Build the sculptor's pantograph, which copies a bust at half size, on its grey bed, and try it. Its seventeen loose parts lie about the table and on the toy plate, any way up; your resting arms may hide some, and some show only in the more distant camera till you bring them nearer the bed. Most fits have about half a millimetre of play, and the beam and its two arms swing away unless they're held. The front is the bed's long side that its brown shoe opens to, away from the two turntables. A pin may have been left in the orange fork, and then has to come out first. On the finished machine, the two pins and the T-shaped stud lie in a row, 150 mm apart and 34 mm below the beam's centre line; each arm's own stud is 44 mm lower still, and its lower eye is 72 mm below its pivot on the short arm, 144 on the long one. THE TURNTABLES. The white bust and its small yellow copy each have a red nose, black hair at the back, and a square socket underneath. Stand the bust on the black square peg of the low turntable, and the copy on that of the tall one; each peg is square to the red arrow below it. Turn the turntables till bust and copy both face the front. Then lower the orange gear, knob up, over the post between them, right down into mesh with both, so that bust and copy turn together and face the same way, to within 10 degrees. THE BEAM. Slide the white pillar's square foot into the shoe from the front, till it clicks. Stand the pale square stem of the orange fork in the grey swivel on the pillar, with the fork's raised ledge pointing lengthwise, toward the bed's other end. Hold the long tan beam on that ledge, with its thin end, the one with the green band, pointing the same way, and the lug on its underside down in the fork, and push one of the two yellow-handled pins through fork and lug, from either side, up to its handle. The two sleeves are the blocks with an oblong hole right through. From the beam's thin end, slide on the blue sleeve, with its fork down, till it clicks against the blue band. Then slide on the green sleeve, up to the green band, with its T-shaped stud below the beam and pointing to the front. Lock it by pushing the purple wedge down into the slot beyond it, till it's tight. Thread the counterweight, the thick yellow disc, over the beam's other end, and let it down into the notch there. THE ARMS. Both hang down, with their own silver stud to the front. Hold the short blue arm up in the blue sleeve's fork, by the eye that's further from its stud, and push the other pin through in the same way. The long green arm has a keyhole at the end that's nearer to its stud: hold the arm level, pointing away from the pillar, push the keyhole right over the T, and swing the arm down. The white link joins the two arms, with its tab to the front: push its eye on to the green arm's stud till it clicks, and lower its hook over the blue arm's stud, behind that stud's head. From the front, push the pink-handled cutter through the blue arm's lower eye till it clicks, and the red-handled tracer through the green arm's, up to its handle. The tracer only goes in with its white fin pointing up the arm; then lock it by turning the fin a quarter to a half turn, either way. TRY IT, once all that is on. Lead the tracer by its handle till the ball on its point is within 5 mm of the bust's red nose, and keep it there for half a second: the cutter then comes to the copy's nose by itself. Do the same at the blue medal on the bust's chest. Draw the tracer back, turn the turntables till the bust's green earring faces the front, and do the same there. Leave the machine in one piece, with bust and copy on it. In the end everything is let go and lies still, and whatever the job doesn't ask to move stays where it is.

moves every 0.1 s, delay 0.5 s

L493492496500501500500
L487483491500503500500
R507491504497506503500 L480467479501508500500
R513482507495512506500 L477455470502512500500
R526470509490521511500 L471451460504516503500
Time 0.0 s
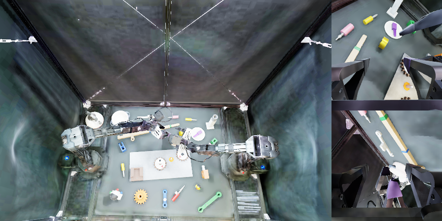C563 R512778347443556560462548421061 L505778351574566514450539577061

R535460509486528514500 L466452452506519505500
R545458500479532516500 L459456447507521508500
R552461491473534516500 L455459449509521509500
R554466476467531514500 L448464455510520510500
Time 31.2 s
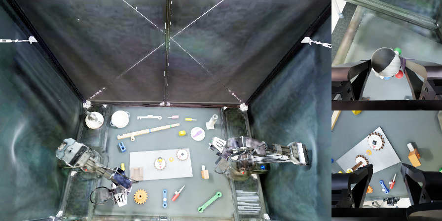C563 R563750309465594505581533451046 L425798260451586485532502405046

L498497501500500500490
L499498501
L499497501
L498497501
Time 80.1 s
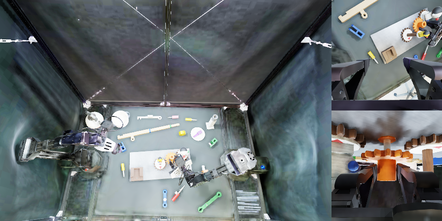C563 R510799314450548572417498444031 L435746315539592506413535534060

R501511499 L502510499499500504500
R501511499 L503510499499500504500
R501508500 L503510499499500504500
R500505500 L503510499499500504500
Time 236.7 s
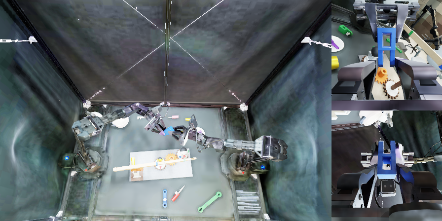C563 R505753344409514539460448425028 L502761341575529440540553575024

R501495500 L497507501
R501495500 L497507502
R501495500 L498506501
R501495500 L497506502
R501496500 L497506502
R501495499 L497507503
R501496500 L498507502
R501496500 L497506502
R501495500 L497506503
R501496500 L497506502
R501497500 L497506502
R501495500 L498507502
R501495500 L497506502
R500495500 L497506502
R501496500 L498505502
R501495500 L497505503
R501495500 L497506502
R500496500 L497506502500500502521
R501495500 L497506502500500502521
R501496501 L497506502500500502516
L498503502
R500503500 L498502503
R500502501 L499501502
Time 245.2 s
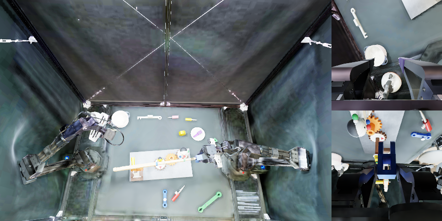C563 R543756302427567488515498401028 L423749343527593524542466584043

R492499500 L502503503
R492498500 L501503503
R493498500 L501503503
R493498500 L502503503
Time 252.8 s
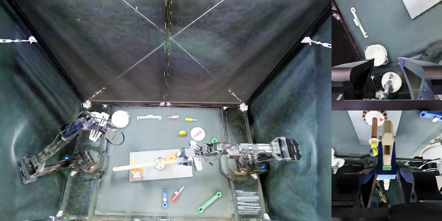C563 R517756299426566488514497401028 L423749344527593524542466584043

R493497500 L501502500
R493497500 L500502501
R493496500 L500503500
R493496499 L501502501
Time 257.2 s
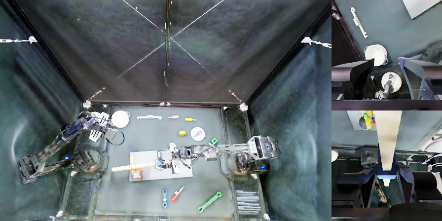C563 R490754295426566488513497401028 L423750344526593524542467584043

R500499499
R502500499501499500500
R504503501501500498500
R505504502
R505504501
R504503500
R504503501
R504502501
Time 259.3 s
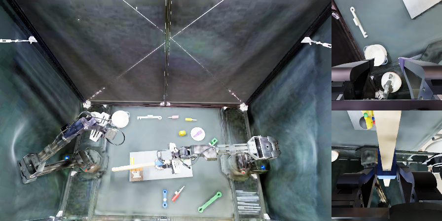C563 R490754295426566488513498401028 L423750344526594524542467584043

R504498500
R504497500
R506494501
R508489502
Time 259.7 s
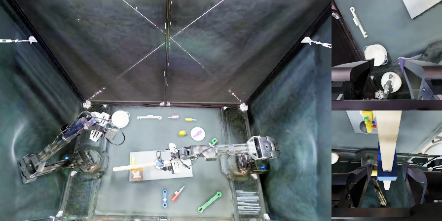C563 R490755295427567489513498401049 L423750344526594524542467584043

R511487502
R514482503
R518477504
R522476506
R526476511499502501500
R528479516498504500500
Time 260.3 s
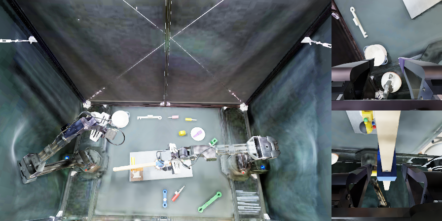C563 R491755295428568489514498401049 L423750344526594524542467584043

R533486534495512496500
R538494549493518492500
R542503560490524489500
R544510565488527487500
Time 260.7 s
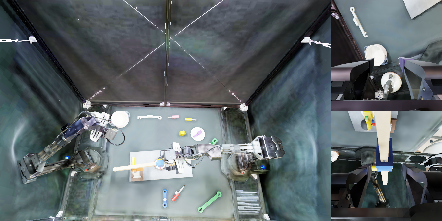C563 R497749295427568488514497401049 L423750344526594524542467584043

R547516563486530486500
R550519561485531486500
R553522555484532487500
R556523552483533487500
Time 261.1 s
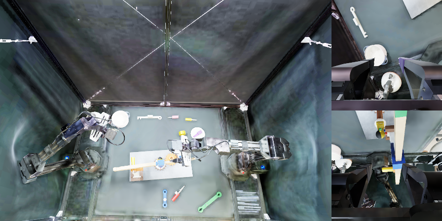C563 R506746306431572493499490400049 L423750344526594524542467584043

R559524547482534487500
R561526543481535488500
R564527536480537488500
R565528531479538489500
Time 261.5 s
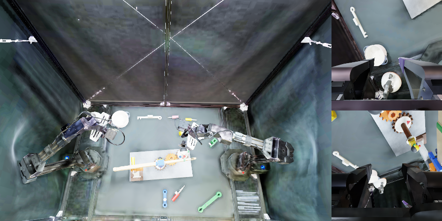C563 R523754331445584503456475414049 L423750344526594524542467584043

R566530524477539490500
R567532518476540490500
R565534511474540491500
R562534504474540492500
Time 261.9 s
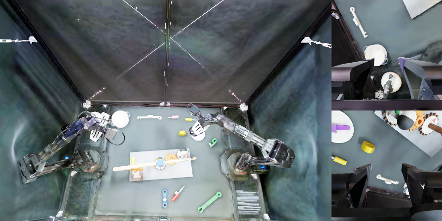C563 R543763347460592503421467449049 L423750344526594524542467584043

R557535496473540494500
R553535490473540495500
R543537484474538497500
R537539479474537499500
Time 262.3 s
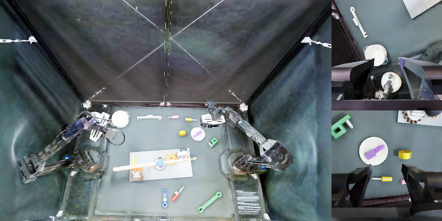C563 R563773355470595495405469496049 L423750344526594524542467584043

R521539477480528500500
R509538478486520500500
R499531480492509500500
R496523484496504500500
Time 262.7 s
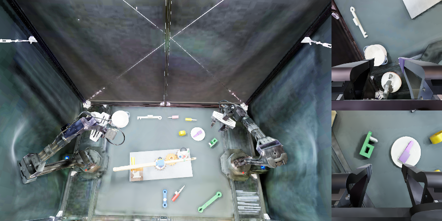C563 R584787355469592478418486556049 L423750344526594524542467584043

R497512489
R498506491
R500502492
R500502493
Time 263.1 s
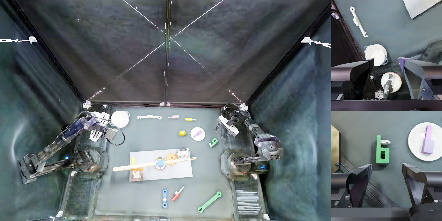C563 R589798349462588471435497576049 L423750344526594524542467584043

R501501493
R501501492
R501501492
R501501493
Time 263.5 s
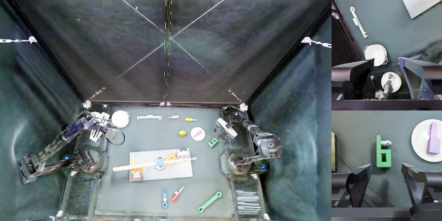C563 R588803348461588471438498578049 L423750344526594524542467584043

R501501493
R501501493
R500501493
R501501493
R501501492
R501501493
R501501493
R501501493
R501501493
R501500495
R500500495
R501500495
R501500495
R500500495
R501500495
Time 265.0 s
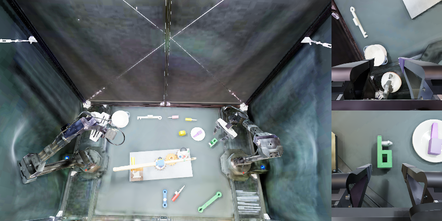C563 R588803347461587470438499578049 L423750344526594524542467584043

R500500495
R500500495
R498507491
R496513487498499500500
R494516486
R494516488
R495513490
R496511491
R497508492
R497508493
R498508493
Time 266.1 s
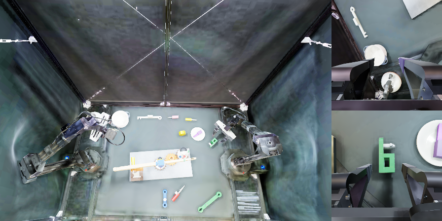C563 R586808344462587469437500578049 L423750344526594524542467584043

R499506493
R500503494
R500501495
R500500495499500500460
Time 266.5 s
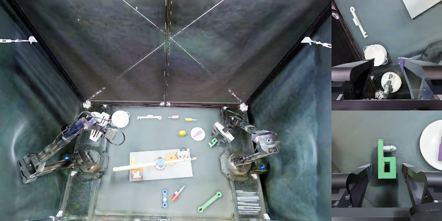C563 R585811343462587469437500578049 L423750344526594524542467584043

R501500494499500500460
R501500495499500500465
R501500495499499500473
R501500495499499500473
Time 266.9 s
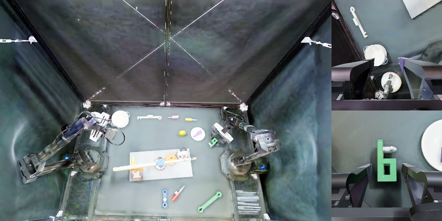C563 R584812343462587469437500578049 L423750344526594524542467584043

R501501495499499500473
R501500497500500500490
R501500499
hold
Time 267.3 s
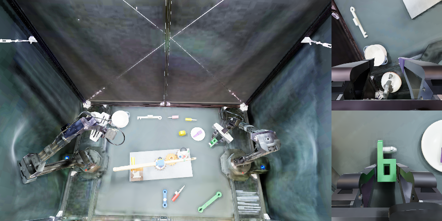C563 R584812343462587469437500578028 L423750344526594524542467584043

hold
hold
R501500498
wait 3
R500489499
R500478499
R500465500502499501490
R499459501503498502490
R492453497511488507490
R486450492519479512490
R481455487526471516490
R478460483529467518490
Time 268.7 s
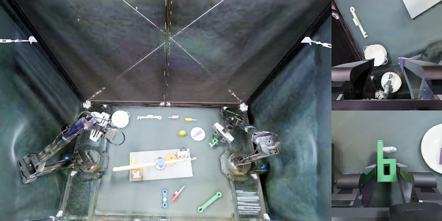C563 R584808342462587468437501578028 L423750344526594524542467584043

R479468480529467518490
R479473477529467518490
R480477475529467517490
R480479476529467517490
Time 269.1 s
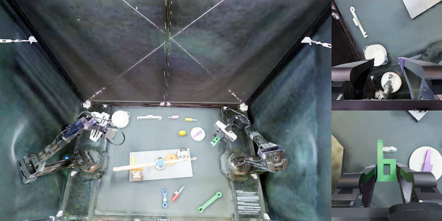C563 R582792340458587474425483565028 L423750344526594524542467584043

R481480476530467517490
R482481476530468516490
R483482475531468516490
R483482474531468517490
